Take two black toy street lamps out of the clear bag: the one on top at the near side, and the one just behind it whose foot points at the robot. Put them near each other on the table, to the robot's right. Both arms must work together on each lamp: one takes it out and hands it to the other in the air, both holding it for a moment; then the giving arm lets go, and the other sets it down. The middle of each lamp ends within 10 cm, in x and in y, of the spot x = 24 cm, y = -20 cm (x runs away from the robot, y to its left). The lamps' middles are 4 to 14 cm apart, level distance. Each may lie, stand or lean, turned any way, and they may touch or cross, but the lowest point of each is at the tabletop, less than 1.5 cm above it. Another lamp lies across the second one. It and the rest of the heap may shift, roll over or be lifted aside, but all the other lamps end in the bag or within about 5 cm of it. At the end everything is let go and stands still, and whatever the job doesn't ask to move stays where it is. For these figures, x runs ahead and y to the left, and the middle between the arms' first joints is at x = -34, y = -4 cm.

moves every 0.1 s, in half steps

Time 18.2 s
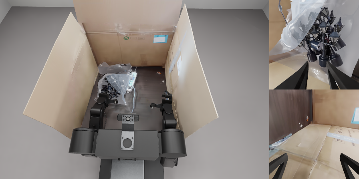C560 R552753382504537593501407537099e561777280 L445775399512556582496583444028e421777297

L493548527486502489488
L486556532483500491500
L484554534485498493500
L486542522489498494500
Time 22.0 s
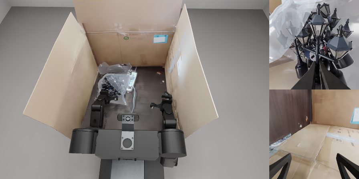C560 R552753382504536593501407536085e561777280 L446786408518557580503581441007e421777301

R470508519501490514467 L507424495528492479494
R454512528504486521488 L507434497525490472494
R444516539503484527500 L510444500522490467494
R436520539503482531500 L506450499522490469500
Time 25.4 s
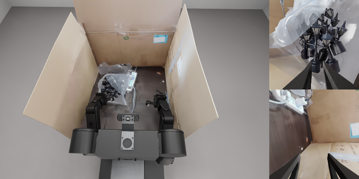C560 R537755390479530593517407533051e554779284 L442779402523557579516578440021e422777297

L484480511501500508500
L488484508499502506500
L488486508499502506500
L488484510499502506500
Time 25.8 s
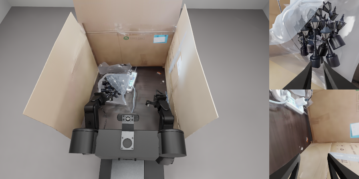C560 R537755390479530593517407533051e554779284 L439779401521560577512577437021e420777299

L494484511
L500482514
L504484513
L504484511
L504486511
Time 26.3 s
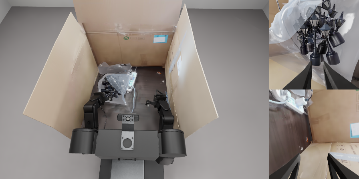C560 R537755390479530593517407533051e554779284 L438778401520562576510576436021e418776300

L504486513
L505490509
L503494505
hold
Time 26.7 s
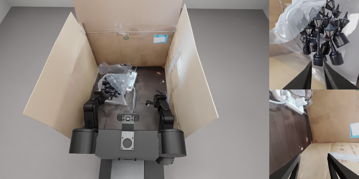C560 R537755390479530593517407533051e554779284 L438777402520560577510577437021e418776301

hold
L503504505
L506508509500498502500
L509520516
L514530523495498503500
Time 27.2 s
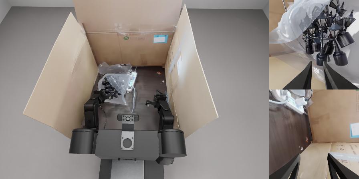C560 R537755390479530593517407533051e554779284 L438776405518559579510579439021e419776302

L517546527491498503500
L523548529492498501500
L519540518492500499500
L518536513494500499500
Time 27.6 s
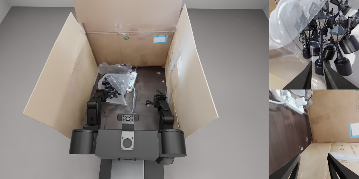C560 R537755390479530593517407533051e554779284 L439781409515561578509578438021e420776305

L513532517
L516534515494500499500
L515528509494500499500
L513526508
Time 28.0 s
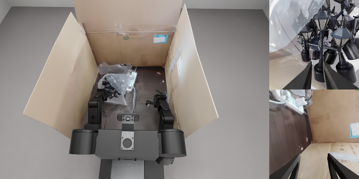C560 R537755390479530593517407533051e554779284 L440784412514561578510578438021e421776307

L513524508
L512526510
L513526508
L513526506494502499500
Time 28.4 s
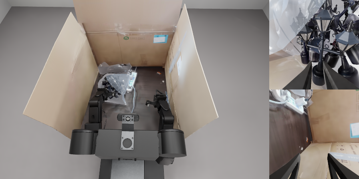C560 R537755390479530593517407533051e554779284 L440785414514561578510578438021e421775308

L511524504494502499500
L511520504
L510516502
L511516498
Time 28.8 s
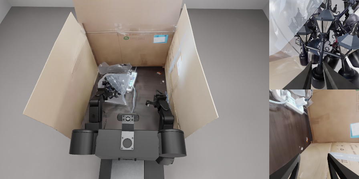C560 R537755390479530593517407533051e554779284 L441786415514561578510577437021e421775309

L509514497
L509514497496502499479
L509514497496502499479
L508512499498500500491
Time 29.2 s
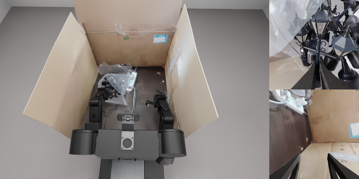C560 R537755390479530593517407533051e554779284 L441786415515561578509577437008e421775309

L507512497496500499493
L507512495496500497493
L503512496496500499494
L501510496
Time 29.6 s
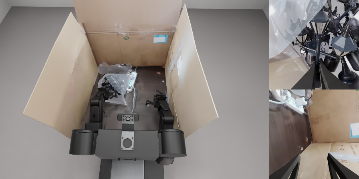C560 R537755390479530593517407533051e554779284 L442786415515561578510577437008e422775309

L501508496
L501510496
L500508498
L500508498
L500508498
L500506498
L500506498
L499502492
L499496486500500500494
L498482475506500499494
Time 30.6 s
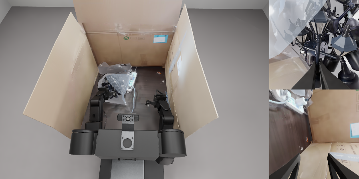C560 R537755390479530593517407533051e554779284 L442787415515562577509577437007e422776309

L498466465511500498494
L499448461517498495494
L499422471528496493494
L505416485533494488494
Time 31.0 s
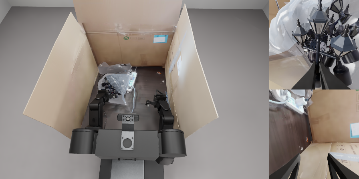C560 R537755390479530593517407533051e554779284 L443782410516556581511580442007e423777303

L510428488532494481494
R496502501502500502500 L516444491525492472494
R491502505501498504500 L514452492522490467494
R474508510498492512500 L513454494520490465494
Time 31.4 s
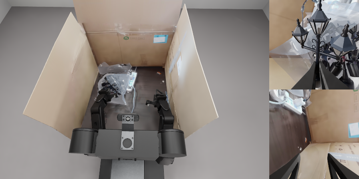C560 R536754391477528593518407532051e554779284 L449773409523537590531585457007e432779296

R460512517497486520500 L511458494520492467494
R447514525497482526500e486502520 L509460494518494467494
R436510531498480532500e479504527 L511464494516496466494e518502479
R436516531496478532500 L509464495514496466494e507500483
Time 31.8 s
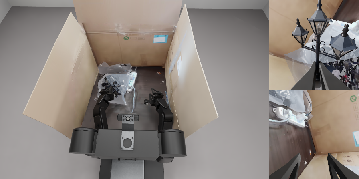C560 R527757394460524589528411537051e553779287 L455765409529519594554578468007e440780293

R430516530494478533500 L509478495510500469494
R433514525492478533500 L515478497508504467494
R433510523492476533500 L515472497509506463494
R440510520490476531500 L511468498508506465494e494500499
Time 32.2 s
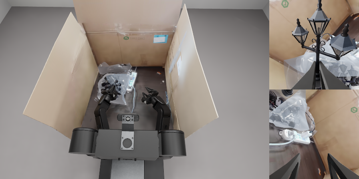C560 R515758398441517579538420546051e550779292 L461760409537505593571563468007e444780292

R442510518488476530500e493498537 L508468501506506467494e483500503
R446506517487478530500e496496536 L514472500503512474494
R451510514487478526500 L512472502501512472494
R453506512487476528500 L505462507501510470494
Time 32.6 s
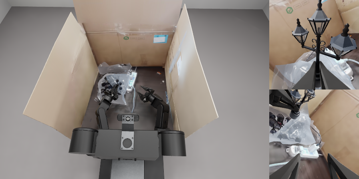C560 R506759400426509567545432558051e549778299 L467757408547496588580544459007e444779293

R454504510485476528500 L506456509502510468494e484500522
R459498513483478527500 L511458508500510467494e474500520
R461494511483478529500 L515470505496516477494
R469492513482480531500e493492537 L511468506494516475494
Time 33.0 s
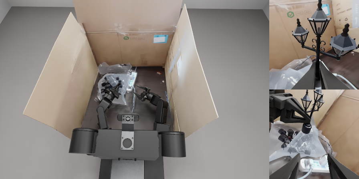C560 R498758400415500552544448573051e548777306 L472752408555488583583521448007e444779296

R473494514481482529500e498492536 L506460509495514473494
R479500513479480525500 L502462511491510472494e484498524
R481494513479480527500 L506466509489510472494e476498520
R493496515487492516500 L510480502495510491494
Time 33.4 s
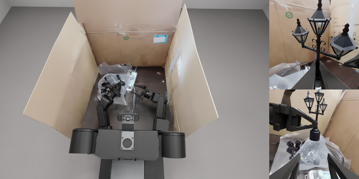C560 R495758401409493541540464584051e548776312 L476747409559483579580500440007e444779299

R489492514487494516500e507494519 L499480504495506491494
R482488507486488520500e513492521 L499476504492508486494e469498515
R484502507485486514500 L501472506495508485494e462498518
R498506510491494506500 L500482502500506498494
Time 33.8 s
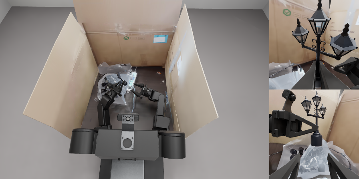C560 R493756402408485535538476590051e549774316 L478745409562481576575486435007e441779301

R498500510492496509500e522492514 L493482503499504496494
R497494508490492512500e527490517 L498478502495506491494
R495506505489488506500 L501474504495506491494e467496516
R495502507490492508500 L499474504499504492494e461496515
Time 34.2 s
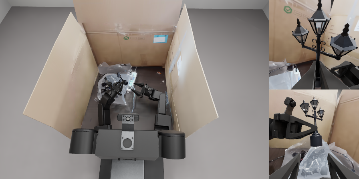C560 R494754404407480532535484592051e553773318 L480744410564481575571476434007e439779303

R491498506492494509500 L500480498502506498494
R493496505495496505500e519492509 L489482502
R493496505e521494508 L491484503
R492506497501496496500 L491484503
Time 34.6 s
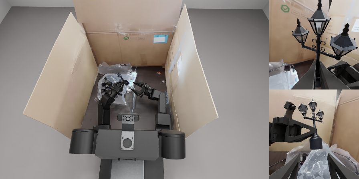C560 R493753404408477531534488593051e555772320 L480743409565480574569474432007e437778303

R496506501 L491484503
R494506501 L491482503
R496498501 L489482502
R496498499 L492484501
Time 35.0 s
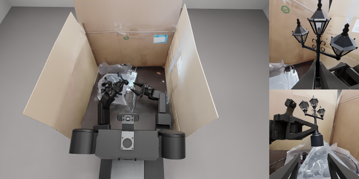C560 R493754404407478531534488593051e555772320 L480743410565480574569475432007e437778304

L492490499
L496490497
L496490497
L498492498
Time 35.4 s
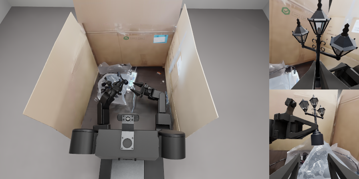C560 R493754404407478530533488594051e555772320 L479742410565479574569476432007e436778304

hold
hold
hold
hold
R495498503500502498500
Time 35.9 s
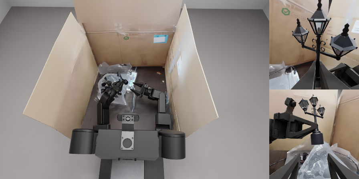C560 R493754404407478531534488593051e555772321 L479741410565479573569476432007e436778304

R488496508503502496500
R475488514507502495500
R462486520509502494500e503488527
R456478519509500497500e499488528
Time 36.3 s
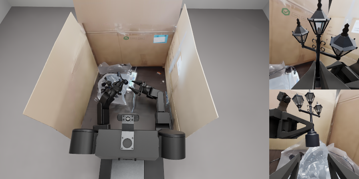C560 R489753408408481533536483592051e555771323 L479741410565479573569476432007e436778304

R458486509507496495500
R474488512
R478494508502500498500
R475494506
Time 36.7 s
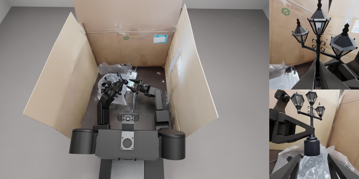C560 R485752410407482532535480591051e555769326 L479741410565479573569476432007e436778304

R473492503
R471492503
R473492505
R479496502e498496510
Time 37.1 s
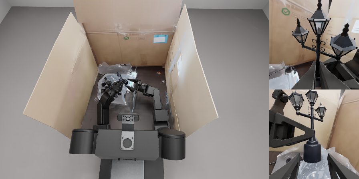C560 R482751411407481532536480591051e553769327 L479741410565479573569476432007e436778304

R481496503e500494510
R484496499
R493498505
R495496503
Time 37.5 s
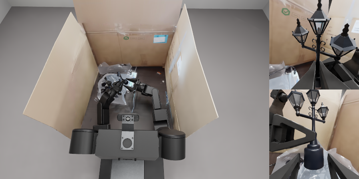C560 R480751411407481531535480591051e553769328 L479741410565479573569476432007e436778304

R498498502
hold
R496498501502500500460
R496498501502500500460
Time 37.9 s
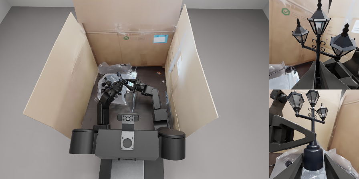C560 R480750411407481531535479591035e553768328 L479741410565479574570476432007e436778304

R498500502500500498462
R500500502500500498469
R500500500500500500469
R500500500500500500469
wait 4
L500502500500500500524
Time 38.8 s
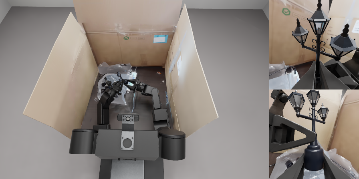C560 R480750411407481531535479591032e553768329 L479741410564479574570476432009e436778304

L500502500500500500524
L500502500498500500520
hold
hold
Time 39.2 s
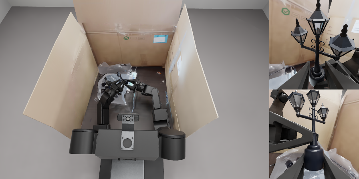C560 R480750411407481531535479591032e553768329 L479741410565480574569476432030e436778304

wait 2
L495502493
L490504488
R510500502 L480510478500498502517
R516498501 L469522470495496503517e458502462
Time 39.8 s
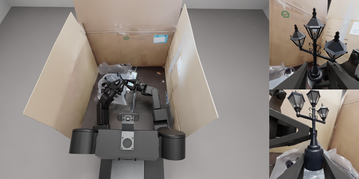C560 R480750411407481531535479592032e553768328 L477740408564478574570475432040e435778303

R532502502498504500490 L459536470489492506510e453502453
R549506501494508497490 L467542470487494514500
R566514504489516496490 L477536480486490512500
R569522498487522496490 L477536490484486511500
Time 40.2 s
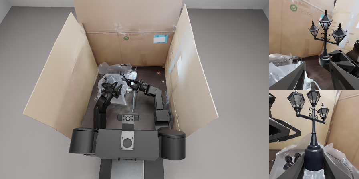C560 R487752412408487538539483590032e555770325 L471746405560489579575475439046e430779296

R562530495481526495490 L476538496481482513500
R558530494479530492490 L474538497479482513500
R554522495479532492490 L481534495480482511500e504502476
R546516492480530497490e490520443 L481536495482482511500e500500480
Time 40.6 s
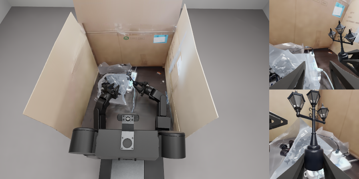C560 R499760413418502557557494582032e554774314 L465752406549504587585475454046e431779293

R538512493482528497490e487516449 L490538490481488513500
R538520491481526493490 L485542493479486513500
R542518491480530497490 L485538495481484513500
R540516491480530497490 L489538492482484511500
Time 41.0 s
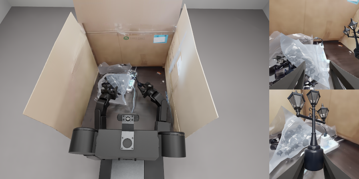C560 R508767413432519571573502569032e551777306 L460759406537520591592479467046e432779292

R536518490480528497490 L491538492480486509500e502500490
R540518493481530495490e489506468 L489540492480486511500e495500495
R544520494479530494490e493506472 L489538492481488515500
R537524488479526490490 L481538493479486513500
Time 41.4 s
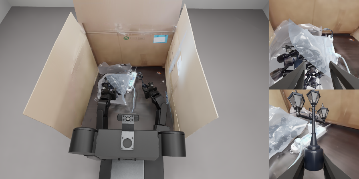C560 R518772413451534580586507550032e548778301 L456765406524535591597483481046e433779292

R536524492479526490490 L485538495479484513500
R532522491479528494490 L490536498482484511500e501500508
R538522493479530494490e490502488 L498534498482486509500e496500511
R542524491479530494490e501502492 L494538499481490515500
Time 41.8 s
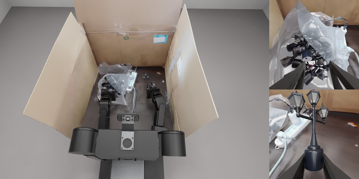C560 R527778413471551581595509528032e544779300 L453771405510547587599489495046e434779293

R536526490479524490490 L483538505481486515500
R540528493479526490490 L481540507479484513500
R540526495479528490490 L491538506480488509500e496498524
R531524495479526494490e500498514 L499536506482490507500e494498523
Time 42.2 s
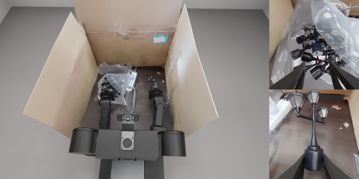C560 R537784411492566575600504507032e543779300 L448776405497558581600496507046e434779295

R528524501480524497490e511496520 L501528506488496510500
R526528503483518491490 L493524505491496506500
R518522501489510494490 L496520501493498505500
R506524499490504498490 L499514504495500503500e476498510
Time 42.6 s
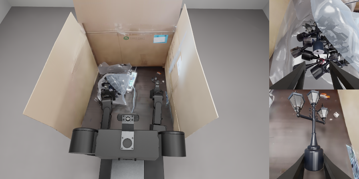C560 R541788411503572569600501495032e543778303 L448778405493561579600499509046e435779297

R506526501492504499490e525498508 L500512502e472496511
R506528501492504499490e531496508 L499510504497504506500
R504526499494498497490 L500512502
R506520499496500499490 L504512503
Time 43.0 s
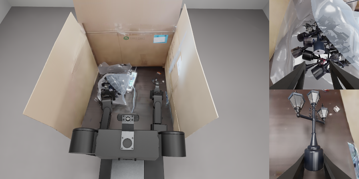C560 R542793411505576565600500492032e546778304 L448779406493561579600500509046e431779298

R500518500 L502510502
R500516500496498499490 L500506502
R500512500e528496505 Le481496507
R500510502e530496505 Le479496506
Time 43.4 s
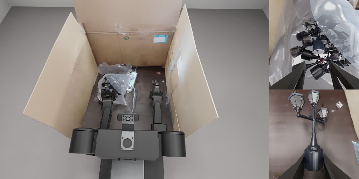C560 R542796411505577564600500492032e548778304 L448780406492562578600501509046e430778299

R504510501
R504508499
R500506498
hold
hold
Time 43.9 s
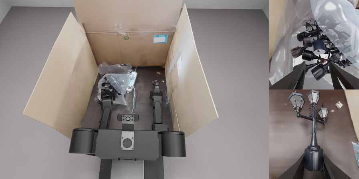C560 R542797411505577564600499493032e550777304 L448780406492562578600501509046e429778299

hold
hold
hold
hold
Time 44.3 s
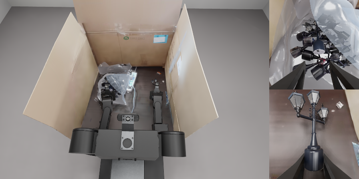C560 R542797411505577564600499493032e550777304 L448780406493562578600501509046e429778299

hold
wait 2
R500500500498500502522 L501504504502498500500
R500500500500500502522 L502508511
R502500500500502500520 L504518523506498501500
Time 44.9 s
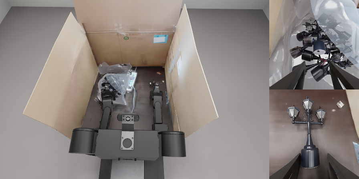C560 R542797411504577564600500493050e550777304 L447781407492560579600501510046e429778300

L504520535510496500500
R500494498e516498501 L507532540506496499500
R499488496502500500500e518498499 L511536543504496499500
R499472494509496497500 L508532536
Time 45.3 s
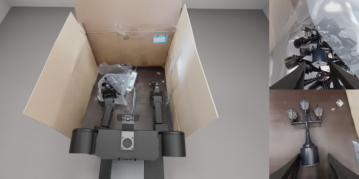C560 R542796411505577563600499493052e552777304 L448786415489555583599502512046e430778304

R499460492512498500500 L505526529e499496528
R494454487514496500500 L501516518e493496519
R497458485512496500500 L502508513
R498460487510498500500 L495506507
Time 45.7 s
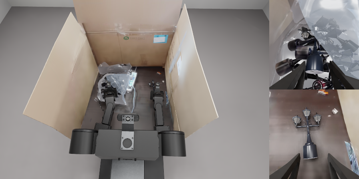C560 R543789409504572569600500494052e553777302 L449788419490556582599500512046e430777307

R499472492508500501500 L493506503
R497478493506498501500 L496506501
R497482491506498501500 L494504499
R499480492506500501500 L496504499
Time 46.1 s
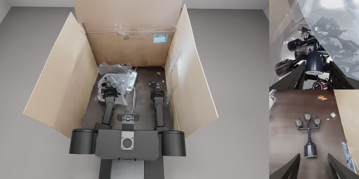C560 R542786408504570571600500495052e554778301 L449788419490556582599500512046e430777308

R497480491506500501500 L496504499e485498503
R497482493 L494504499e483496505
R497482491504498501500e511498494 L496502501
R497482493506498501500e513498494
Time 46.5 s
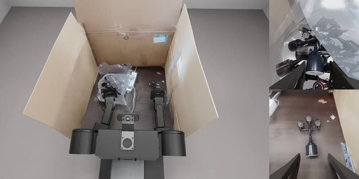C560 R542783407503568573600501495052e554778300 L448788419490555583599501512046e428777308

R499486494 L498504500500498500460
R499492494 L498502500500498500460
R497496495 L500504498498500500468
R496496497 L500504498498500500469
